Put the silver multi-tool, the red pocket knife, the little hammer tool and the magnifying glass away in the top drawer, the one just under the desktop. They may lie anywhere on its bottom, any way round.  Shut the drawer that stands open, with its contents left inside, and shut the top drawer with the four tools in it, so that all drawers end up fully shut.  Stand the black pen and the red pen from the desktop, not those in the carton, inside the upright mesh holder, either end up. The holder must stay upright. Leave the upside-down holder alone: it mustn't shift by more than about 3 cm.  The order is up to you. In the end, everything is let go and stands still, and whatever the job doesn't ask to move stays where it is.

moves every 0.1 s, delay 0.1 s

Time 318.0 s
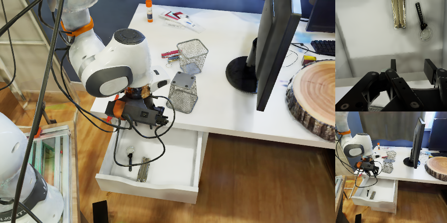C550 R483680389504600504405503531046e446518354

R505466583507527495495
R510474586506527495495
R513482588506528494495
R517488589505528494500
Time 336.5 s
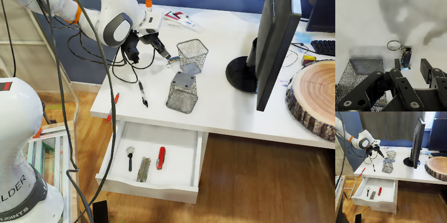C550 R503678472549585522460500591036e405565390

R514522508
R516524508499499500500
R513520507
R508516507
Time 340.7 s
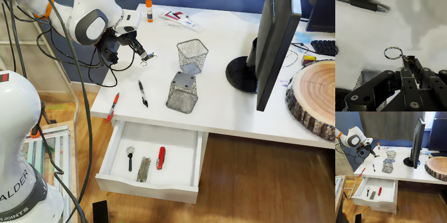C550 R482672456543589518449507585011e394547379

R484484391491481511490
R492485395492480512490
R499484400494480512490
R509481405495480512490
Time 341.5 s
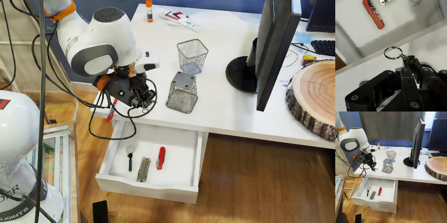C550 R485674399516598507421509561011e431518359

R539491421499481507490
R536507428498482506490
R534521434498484506490
R527541449498487504490
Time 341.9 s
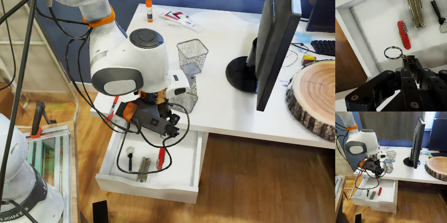C550 R498676374506600506411502546011e450515346

R523560462498490503490
R518573480499493501490
R514580491499496498490
R511575498499498497490
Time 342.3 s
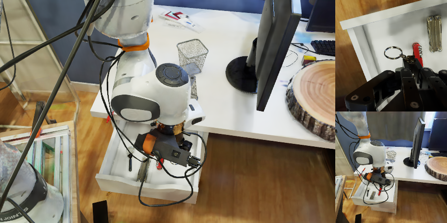C550 R503691362499600505408497538011e469525342

R510567501499498496490
R510550502500498496490
R511536502500498495490
R511524501500499495490
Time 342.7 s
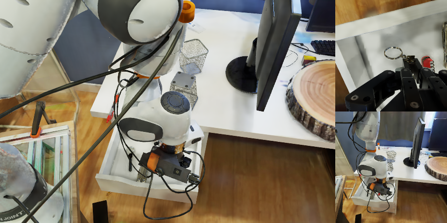C550 R503711361497600505407495537011e485543344

R510516500500499495490
R509512500500498495490
R508510499500498495490
R507510498500498495490
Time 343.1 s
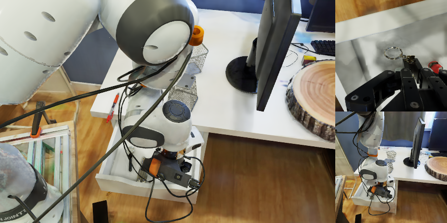C550 R504718362497600505407495538011e489551344

R506513498500498495490
R505512498500499495490
R505510497500499496490
R504508498499499496517
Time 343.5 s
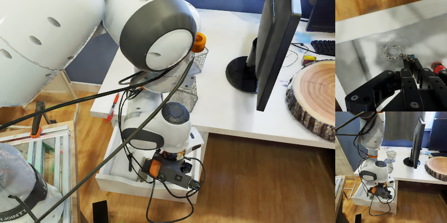C550 R505719362498600505407497537011e490553344

R504506498499499497517e502508503
R504506498499499496517
R504503498499498496510
R505499497499498496500
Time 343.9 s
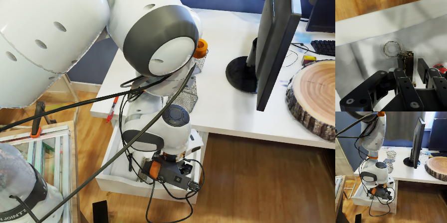C550 R505722362498600505407496538028e491555344

R506495497499498495500
R507494497499498495500
R506493497499498495500
R506493496499498495500
R506494496499498495500
R506494496499498495500
R506494496499498495500
R506493496499498495500
R506493496499498495500
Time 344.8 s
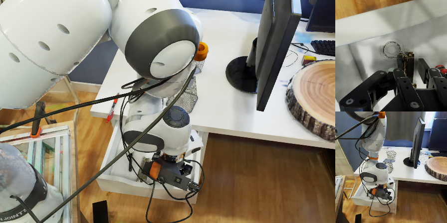C550 R505723362498600505407496538029e491556344

R503494496499498496500
R502494497499498497500
R501495497499498497500
R501495497499498497500
R501494497499498497500
R501494497499498497500
R501494497499498497500
R502494497499499497500
R502494497499499497500
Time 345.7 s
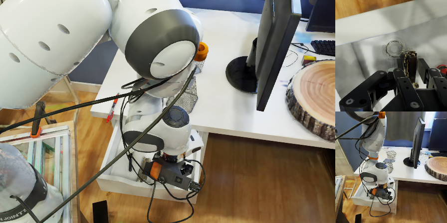C550 R506723362499600505407497537029e491556344

R500495497
R499495497
R499495497
R499485496
R499475495
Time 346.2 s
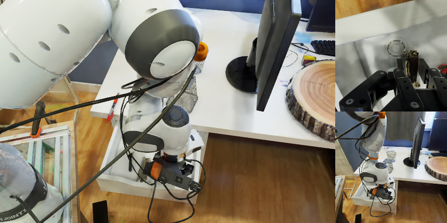C550 R506722362500600505407498537029e491555344

R498451494
R498429494
R497410488500498500500
R494400482
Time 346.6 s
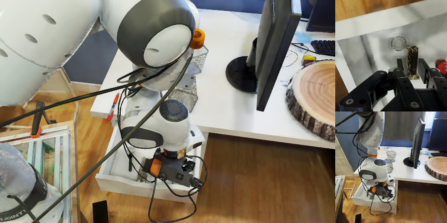C550 R508714362503600505407501536029e487548343

R492408466499496502492
R490420454499495502492
R488444436499492502483
R489465424500489503490
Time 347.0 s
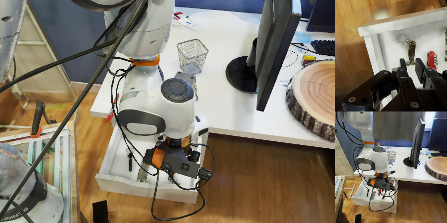C550 R509692354503600505405501532019e475527337

R491485420500488503484
R493498423501488503493
R494518443502490502490
R496535462503492501500
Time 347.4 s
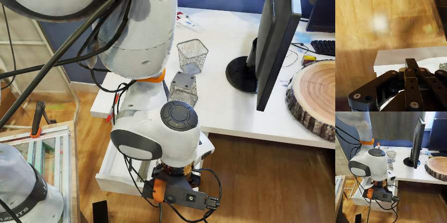C550 R507688328499600505402499520002e476523321

R497557484504495500500
R498574498504497500500
R502576512505499500500
R505573519506500500500
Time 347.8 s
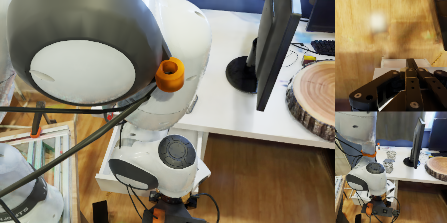C550 R504701323499600507401498516000e485533310

R508554527507501500500
R511536531507501499500
R513519533507501499500
R513509532507500499500
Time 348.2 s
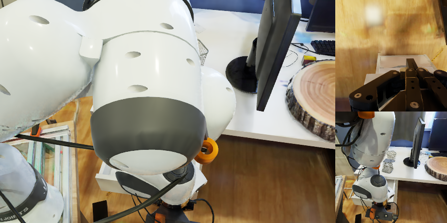C550 R504717331497599513401495516000e496551306

R512504534508500499500
R510502536509501500500
R509503546514501501500
R510503560519501501500
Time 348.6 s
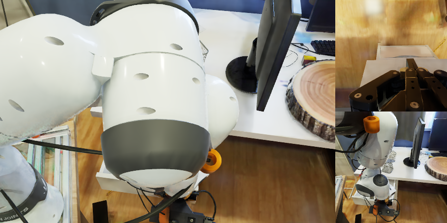C550 R507718340498598520401495514000e498555304

R512503572523501502500
R512503577526501503500
R512503579526501503500
R512503579527501503500
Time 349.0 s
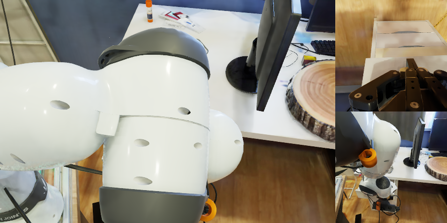C550 R510719359498591541401491514000e498565292

R512503578526500503500
R512503578526500503500
R511503571522500502500
R510503564518500502500
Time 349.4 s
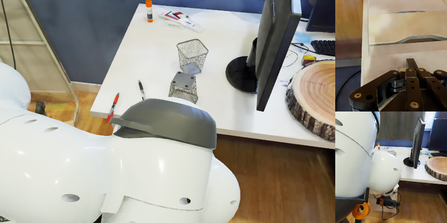C550 R513719376497581559402487512000e498578283

R508502551512500501500
R507502541508500501500
R506501533505499500500
R505501529503498500500
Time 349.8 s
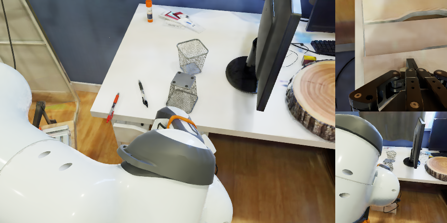C550 R515720390497574568402485512000e497590282

R505500528
R504500527
R503500522
R502500516
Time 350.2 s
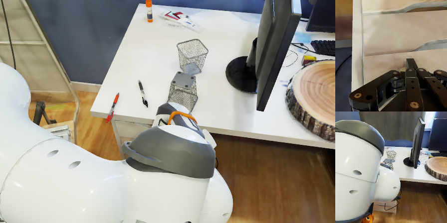C550 R516720395497573569401487510000e498592285

R502500511
R501499509
R501499509
R501499509
R501499509
R501499509
R501499509
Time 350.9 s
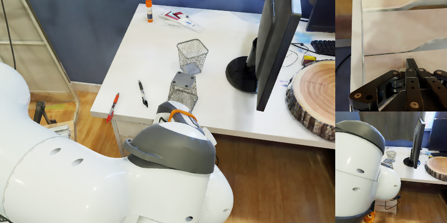C550 R517720396497573569401487510000e498592286

R501499509
R501499509
R501499509
R501499509
R498493502499500501500
R496488495496500501500
R489475479492500500500
R483462462487499500500
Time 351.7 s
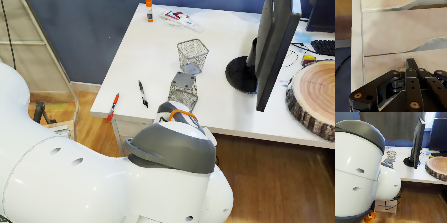C550 R517720396497573569402486511000e498590286

R476448443482499499500
R472440427479499499500
R472430426480498498500
R472424430482498499500
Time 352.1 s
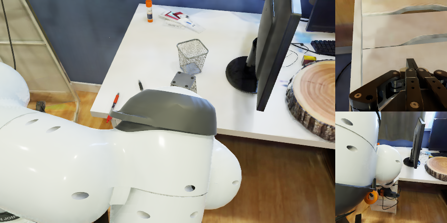C550 R513708388497579561402487513000e498573288

R472421446483498499500
R471421460484497499500
R464427482479495498514
R461433499474493497506
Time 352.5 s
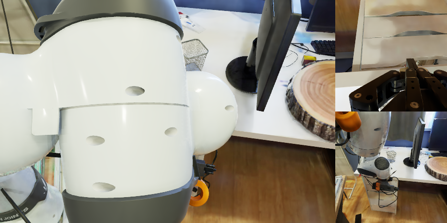C550 R508687381498585553401490512001e490545293

R459444519467491495511
R463448535462489491500
R472455539464490490512e375436613
R482458538468492489507e392456581
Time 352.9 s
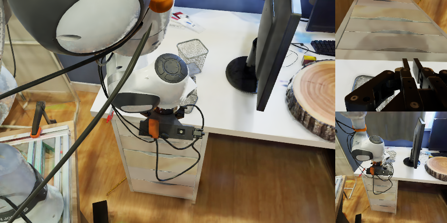C550 R495676388492594532401490504013e474521320

R481457554466491488506e407473565
R478459569462489488506e424489561
R474461581458488486506e440505564
R472465589455487485512e454522573
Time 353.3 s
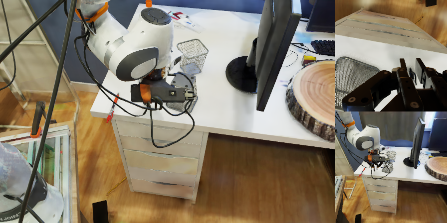C550 R488671401493599508400493495023e455515341

R475471592454487483507e467542583
R483486587458488483511e480562591
R491504579461490485505e489583596
R501525561467493489508e495592589
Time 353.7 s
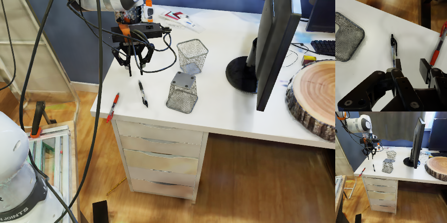C550 R473659429507593465402499478038e444524361

R509539550473495491500e497597579
R518546534483498493500
R522547517490500495500
R523539502494502497500
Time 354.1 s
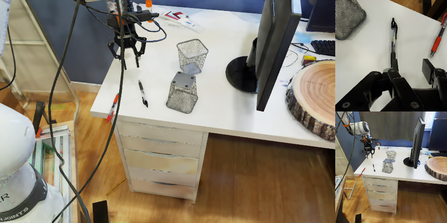C550 R471671441514584447404499472041e442543379

R522528495496502497500
R519513495497502497500
R516504497498501498500
R514499497
